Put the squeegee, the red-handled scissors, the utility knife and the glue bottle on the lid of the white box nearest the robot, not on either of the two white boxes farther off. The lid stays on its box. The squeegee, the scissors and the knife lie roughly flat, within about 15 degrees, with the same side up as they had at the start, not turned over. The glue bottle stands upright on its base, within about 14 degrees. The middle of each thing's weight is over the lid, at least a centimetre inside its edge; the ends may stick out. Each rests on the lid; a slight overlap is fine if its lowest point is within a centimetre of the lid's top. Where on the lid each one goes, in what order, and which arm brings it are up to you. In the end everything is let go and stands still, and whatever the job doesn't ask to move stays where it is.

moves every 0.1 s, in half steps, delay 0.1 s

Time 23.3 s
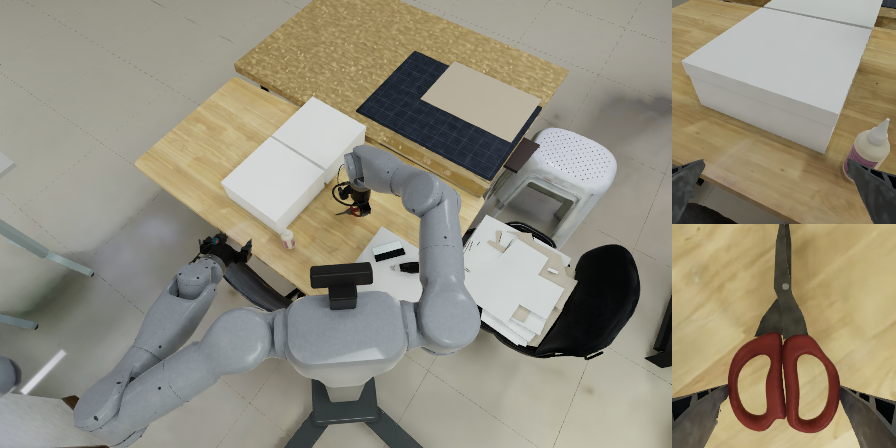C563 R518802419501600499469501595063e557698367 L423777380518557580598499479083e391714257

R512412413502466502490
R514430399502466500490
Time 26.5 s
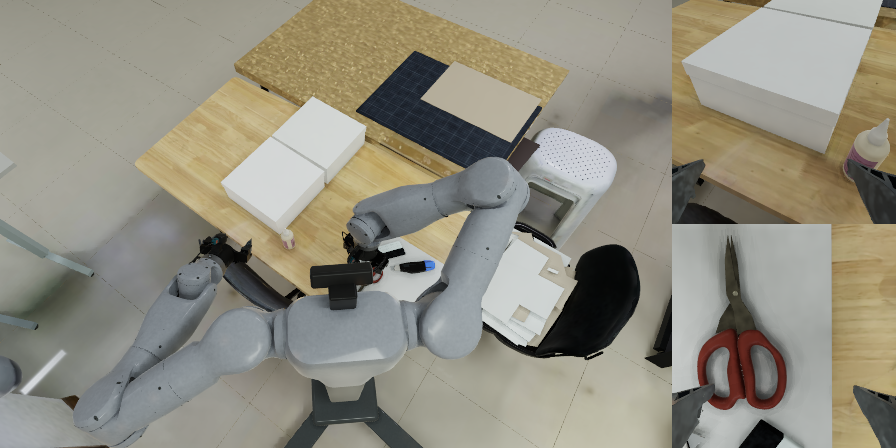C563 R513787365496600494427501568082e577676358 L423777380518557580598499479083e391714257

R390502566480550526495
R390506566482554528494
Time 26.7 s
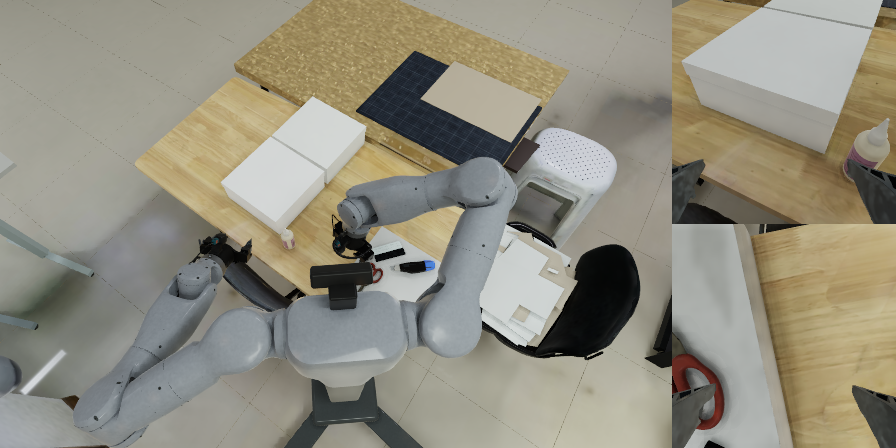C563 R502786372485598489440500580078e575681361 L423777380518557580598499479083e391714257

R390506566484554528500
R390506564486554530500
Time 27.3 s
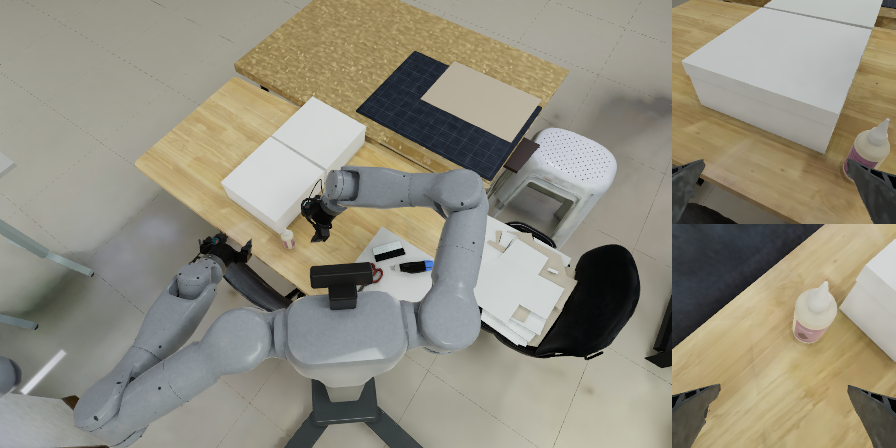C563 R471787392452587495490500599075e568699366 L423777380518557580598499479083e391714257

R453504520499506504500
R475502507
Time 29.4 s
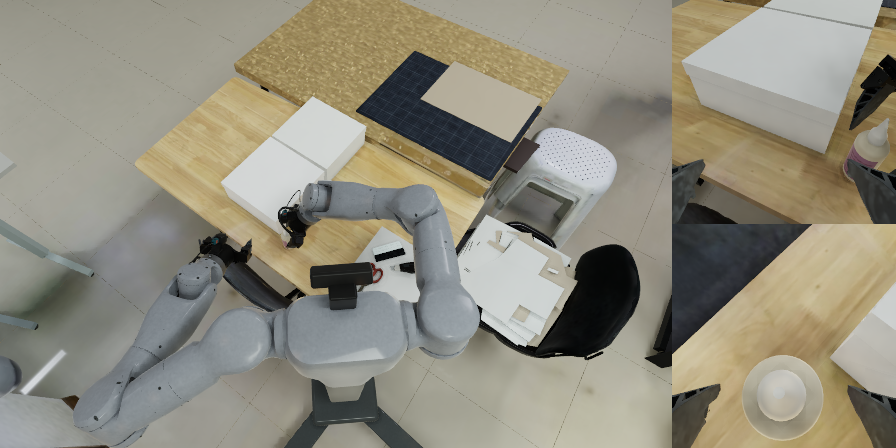C563 R454806394450586496493500600061e549715366 L423777380518557580598499479083e391714257

R502504500500500500460
R502502500500500500460
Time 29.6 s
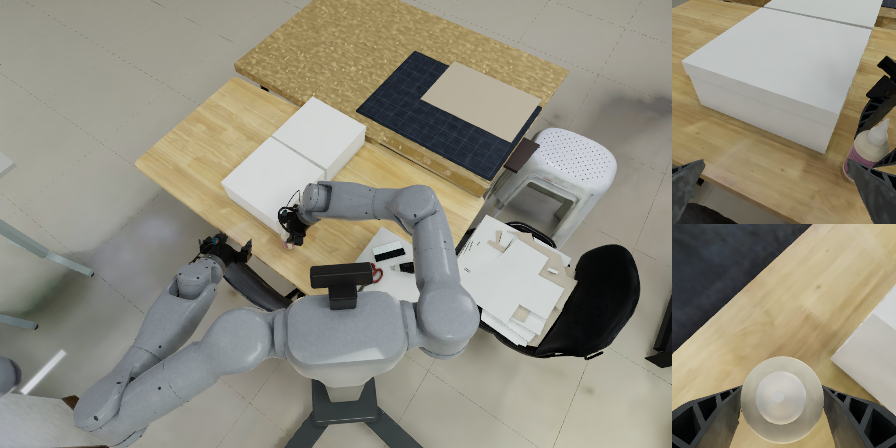C563 R454806394450586496492500600040e549715366 L423777380518557580598499479083e391714257

R502502498500500498460
R502502498500498498460
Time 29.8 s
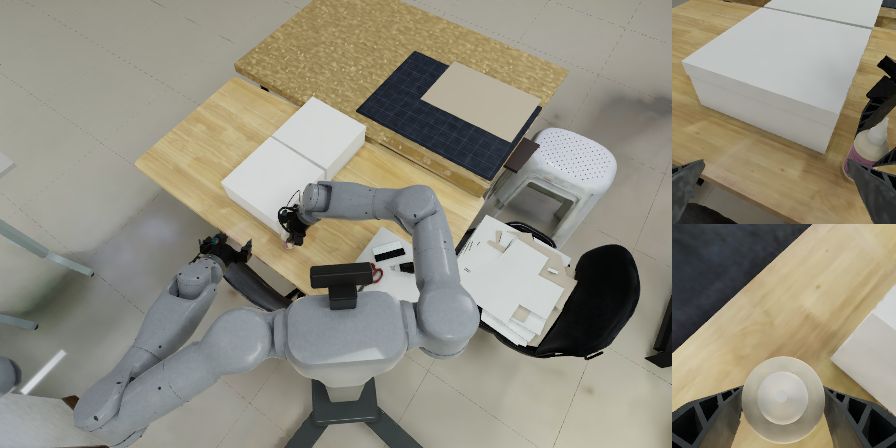C563 R454806394450586496493500600040e549715366 L423777380518557580598499479083e391714257

R502502498500498500460
hold
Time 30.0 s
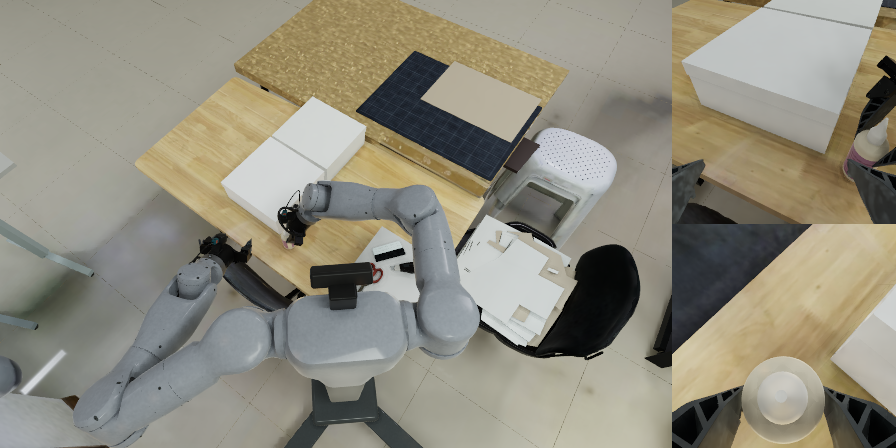C563 R454806394450586496492500600040e549715366 L423777380518557580598499479083e391714257

hold
hold
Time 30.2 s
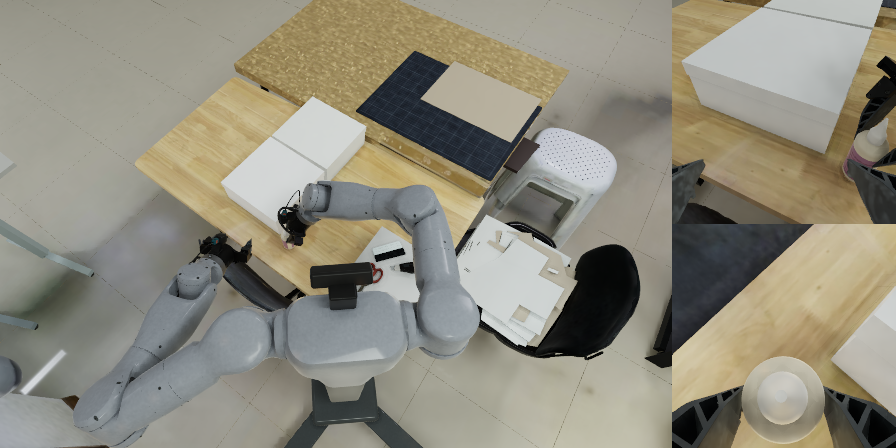C563 R454806394450586496492500600040e549715366 L423777380518557580598499479083e391714257

hold
hold
hold
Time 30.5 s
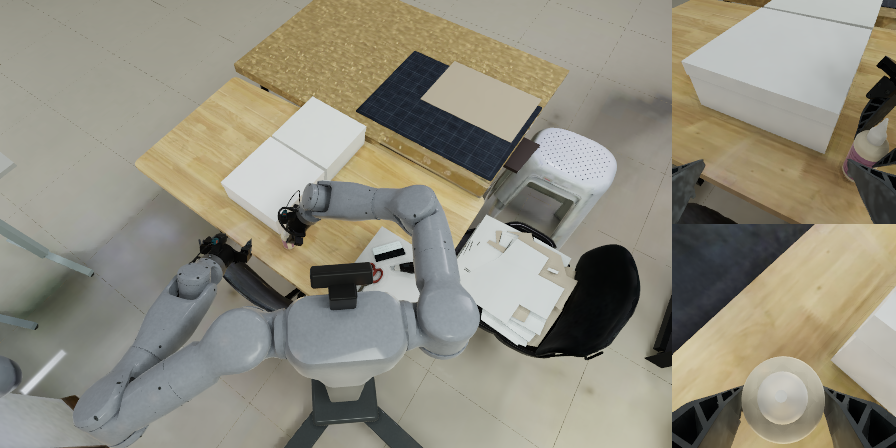C563 R454806394449586496492500600040e549715366 L423777380518557580598499479083e391714257

hold
R502480500
R502458500
R511418495
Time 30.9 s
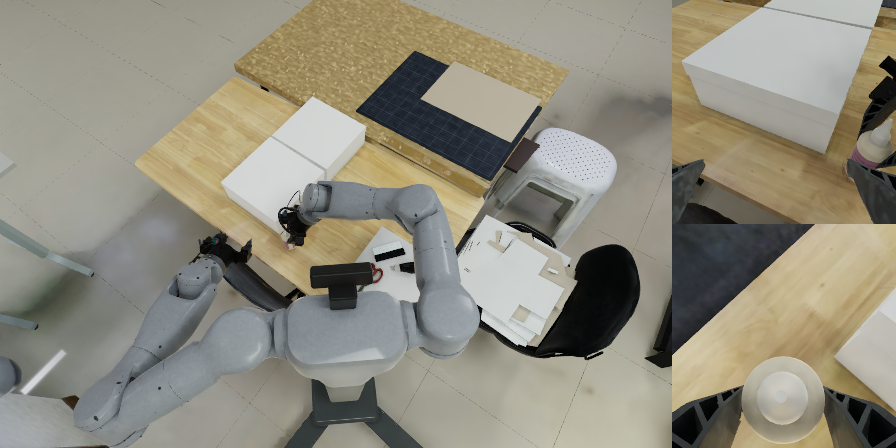C563 R455804393451587495491501600040e551713367 L423777380518557580598499479083e391714257

R520388489502496502490
R545384478502486502490
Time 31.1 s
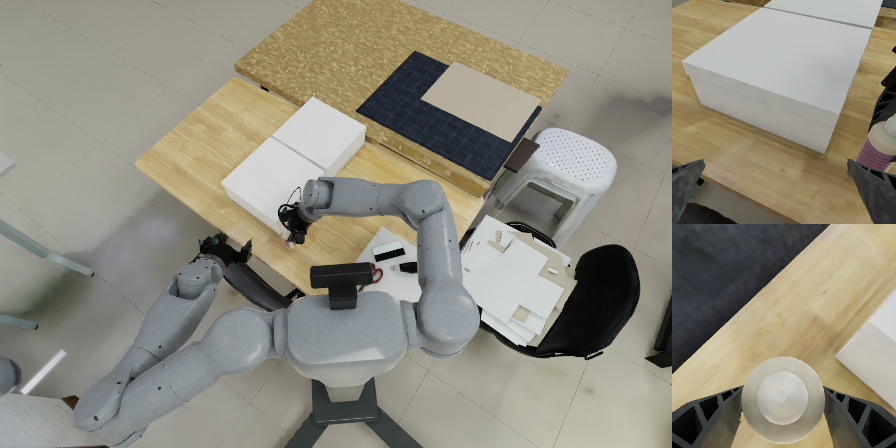C563 R457794391451587494490501599040e555707367 L423777380518557580598499479083e391714257

R567392465502482502490
R587414455502478502490
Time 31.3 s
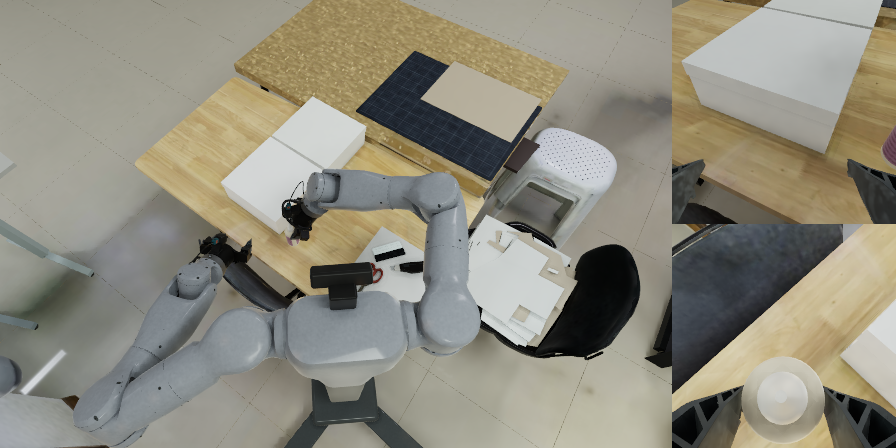C563 R464784386451587490483502598040e563700366 L423777380518557580598499479083e391714257

R598428449502476500490
R604446446502476500490
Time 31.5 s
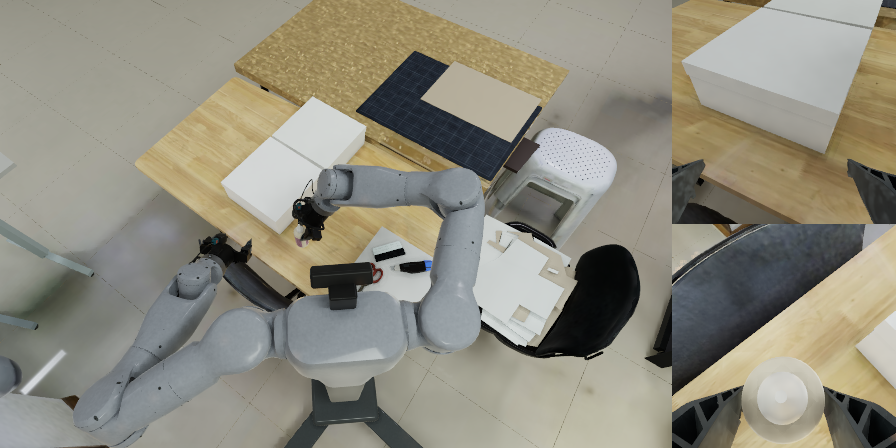C563 R474777380453587485473502596040e572694364 L423777380518557580598499479083e391714257

R605452444502474502490
R607464442502474502490
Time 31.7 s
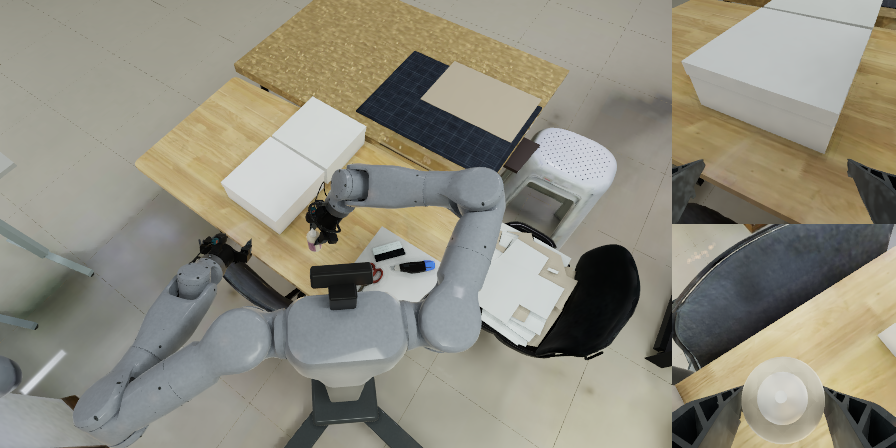C563 R484773374454587480463502593040e582690360 L423777380518557580598499479083e391714257

R609468440502476502490
R610474436502476502490
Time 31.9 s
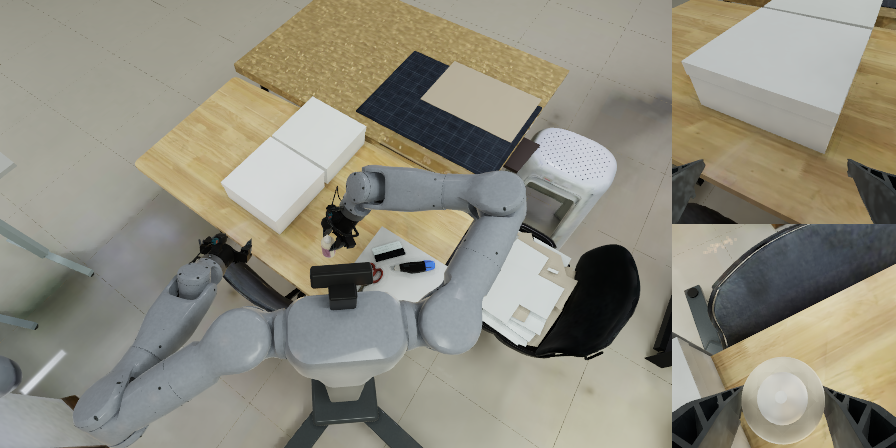C563 R496771367456587476454501589040e591687354 L423777380518557580598499479083e391714257

R609476438502476502490
R607482438500476502490
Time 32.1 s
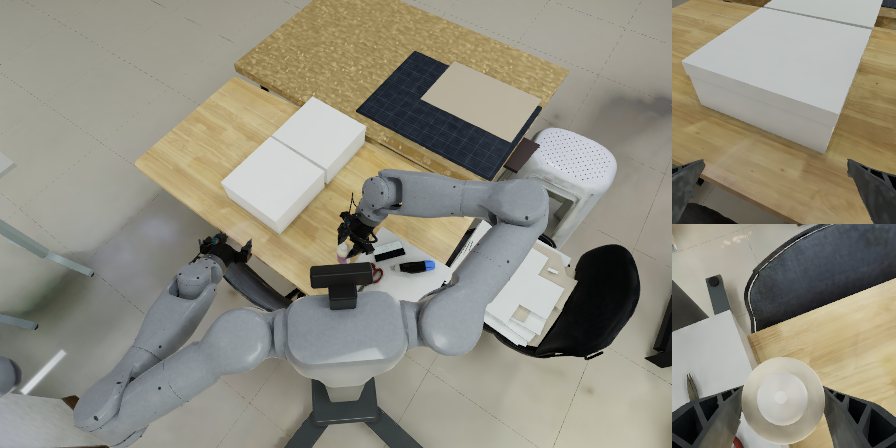C563 R507769360459587472445501584040e599686347 L423777380518557580598499479083e391714257

R607486438502476502490
R605498438502480502490
